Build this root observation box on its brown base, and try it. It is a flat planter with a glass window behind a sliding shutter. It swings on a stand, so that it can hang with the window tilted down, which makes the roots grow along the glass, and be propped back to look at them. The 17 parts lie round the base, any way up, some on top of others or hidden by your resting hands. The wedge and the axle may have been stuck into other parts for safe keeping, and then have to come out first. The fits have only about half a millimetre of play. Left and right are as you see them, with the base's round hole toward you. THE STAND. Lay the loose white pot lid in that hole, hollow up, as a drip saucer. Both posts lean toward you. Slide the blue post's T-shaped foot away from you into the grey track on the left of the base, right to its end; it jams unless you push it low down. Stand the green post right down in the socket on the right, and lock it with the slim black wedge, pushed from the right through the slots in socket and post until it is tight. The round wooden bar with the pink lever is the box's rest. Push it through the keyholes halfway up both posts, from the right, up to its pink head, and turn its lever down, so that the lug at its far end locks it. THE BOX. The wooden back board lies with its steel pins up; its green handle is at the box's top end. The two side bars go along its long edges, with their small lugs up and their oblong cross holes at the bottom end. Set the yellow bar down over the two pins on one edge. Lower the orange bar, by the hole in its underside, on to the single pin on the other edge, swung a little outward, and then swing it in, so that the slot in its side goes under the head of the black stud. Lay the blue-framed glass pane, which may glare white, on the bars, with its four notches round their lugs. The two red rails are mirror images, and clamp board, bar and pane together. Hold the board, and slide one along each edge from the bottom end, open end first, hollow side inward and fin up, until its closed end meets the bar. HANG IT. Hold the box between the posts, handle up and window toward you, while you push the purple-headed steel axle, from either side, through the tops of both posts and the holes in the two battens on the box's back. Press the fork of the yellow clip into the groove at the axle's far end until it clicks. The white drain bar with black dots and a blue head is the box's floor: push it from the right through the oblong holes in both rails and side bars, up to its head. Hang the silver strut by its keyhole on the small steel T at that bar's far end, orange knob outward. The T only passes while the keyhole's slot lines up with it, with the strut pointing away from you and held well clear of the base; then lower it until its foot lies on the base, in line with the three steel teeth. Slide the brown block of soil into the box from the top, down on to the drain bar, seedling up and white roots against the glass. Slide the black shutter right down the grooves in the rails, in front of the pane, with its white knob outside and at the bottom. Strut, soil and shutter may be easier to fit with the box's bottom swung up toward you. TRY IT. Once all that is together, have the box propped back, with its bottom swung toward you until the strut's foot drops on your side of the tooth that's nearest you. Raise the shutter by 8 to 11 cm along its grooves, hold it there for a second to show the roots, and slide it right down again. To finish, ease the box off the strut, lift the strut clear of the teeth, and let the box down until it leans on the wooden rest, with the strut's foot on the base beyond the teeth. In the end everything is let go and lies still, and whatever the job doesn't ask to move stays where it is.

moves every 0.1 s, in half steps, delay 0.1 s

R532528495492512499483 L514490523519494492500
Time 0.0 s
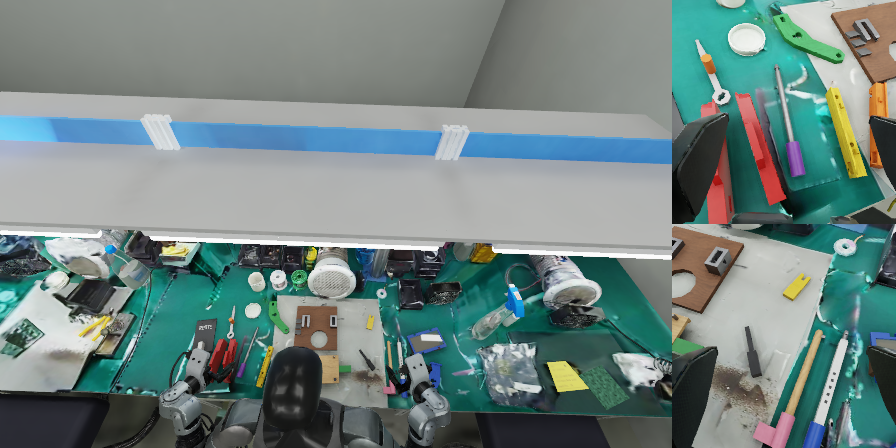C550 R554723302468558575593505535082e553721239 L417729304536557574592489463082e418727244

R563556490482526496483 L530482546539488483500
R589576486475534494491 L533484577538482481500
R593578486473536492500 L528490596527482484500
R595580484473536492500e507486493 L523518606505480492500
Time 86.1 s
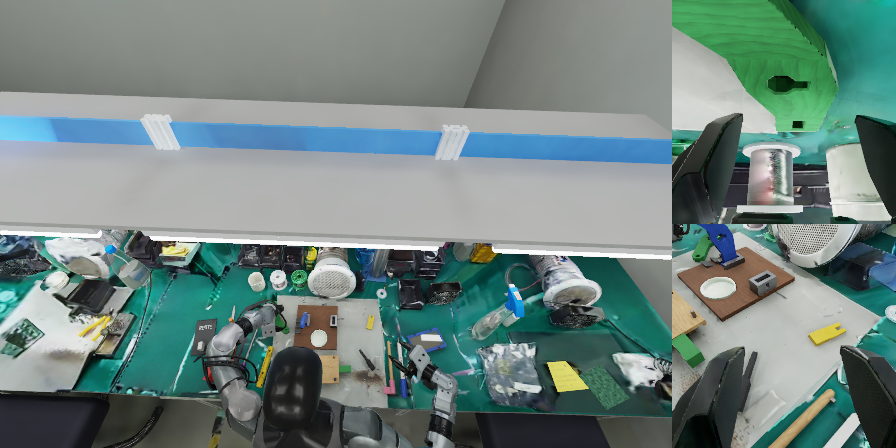C550 R553731312432537564569501573052e562708242 L440766360493585552401498490065e424700303

L513518487494504495500
L513518485494504495500
L511516485493502493500
L511516485493502493500
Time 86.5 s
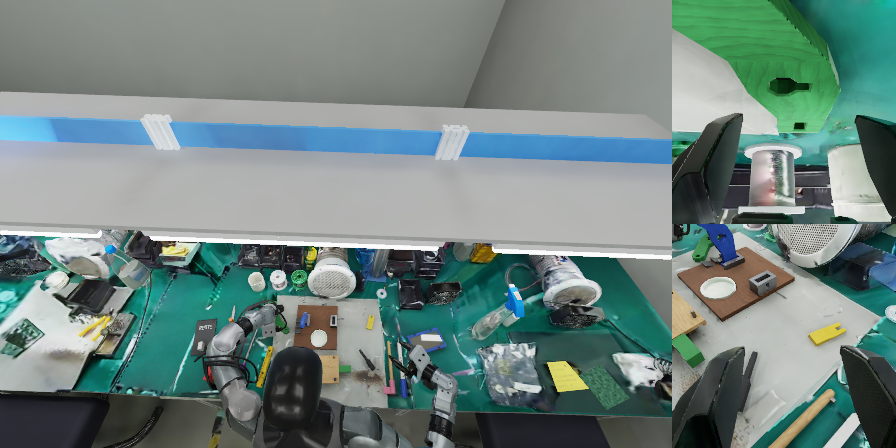C550 R553731312432537564569501573052e562708242 L440766360493585552400497490065e425700303

L513516485493502493500
L513516487495502492500
L513516487495502492500
L513516487495502492500
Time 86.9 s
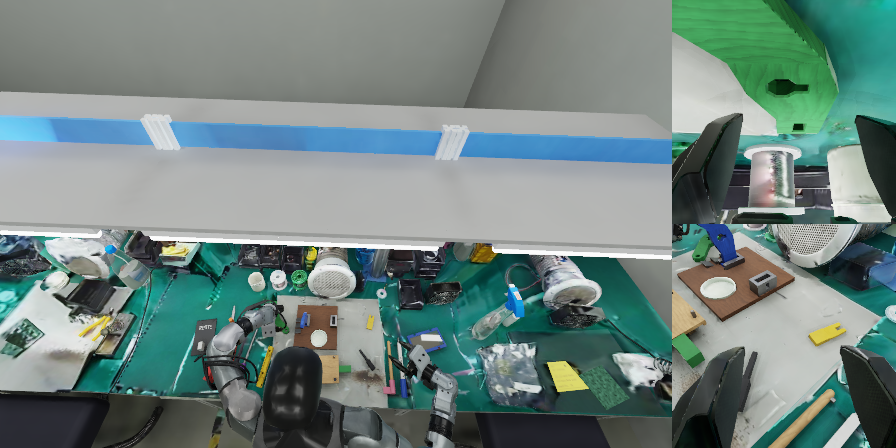C550 R553731312432537564569501573052e562708242 L440766360493585552400497491065e424700303

L513516487495502492500
L511516487493502493500
L509512489495502494500
L507512489496500496500
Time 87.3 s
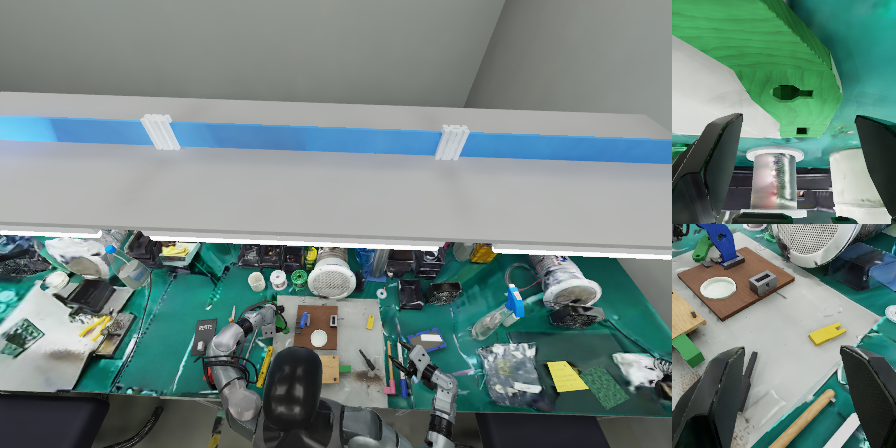C550 R553731312432537564569501573052e562708242 L441766360494586551400498491065e424701303

L509510491
L509510491
L509512489495502494500
L509512489495502494500
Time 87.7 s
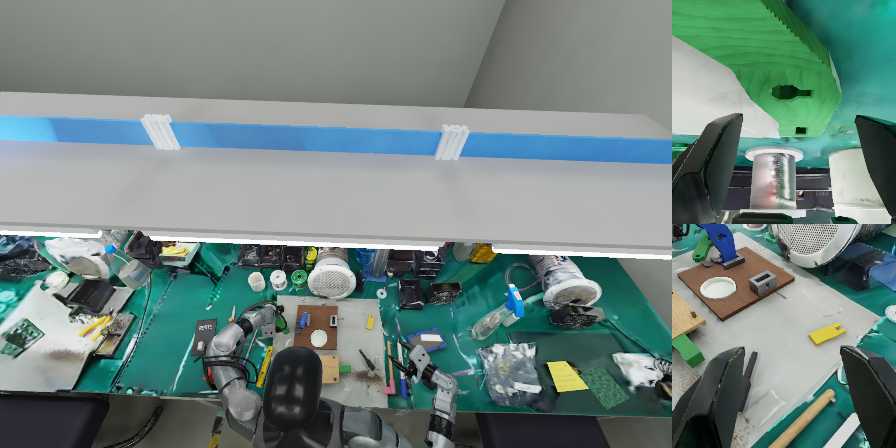C550 R553731312432537564569501573052e562708242 L441766360494585552400498491065e424701303

L509512489495502494500
L509512489496500496500
L509512489496500496500
L509512489496500496500
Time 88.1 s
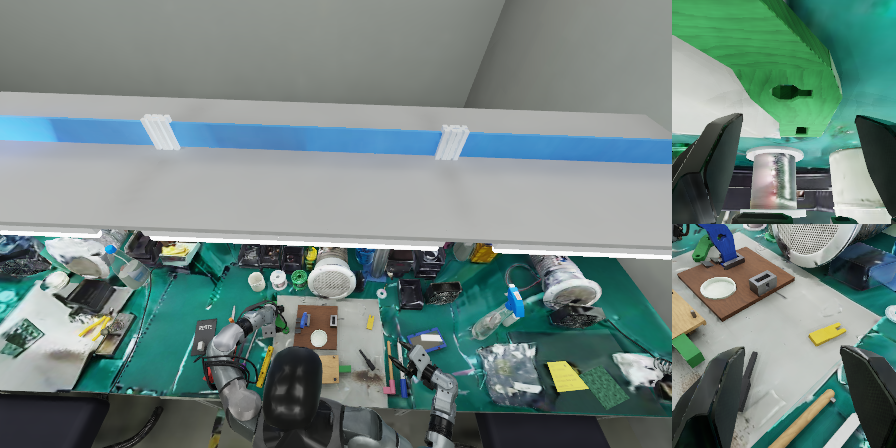C550 R553731312432537564569501573052e562708242 L441766360494585552400498491065e424701303

L509512489495502494500
L511514489495502494500
L513516487495502494500
L513516485496502496500
L515516485496502496500
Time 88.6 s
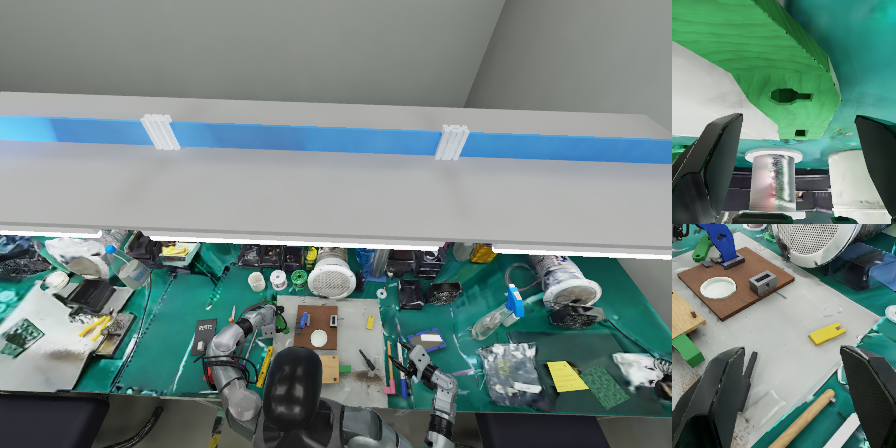C550 R553731312432537564569501573052e562708242 L441767359494585552400498491065e424701303

L513516485496500496500
L511516487496500496500
L511514489496502496500
L509512489495502494500
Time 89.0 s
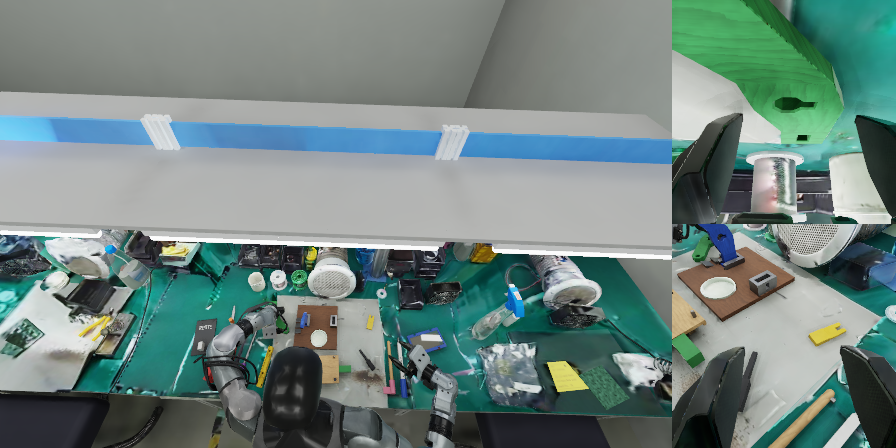C550 R553731312432537564569501573052e562708242 L441767359494585552400498490065e424701303

L509510489495502494500
L507508491496502496500
L505508494496502496500
L505506494496502496500
L506504495495502494500
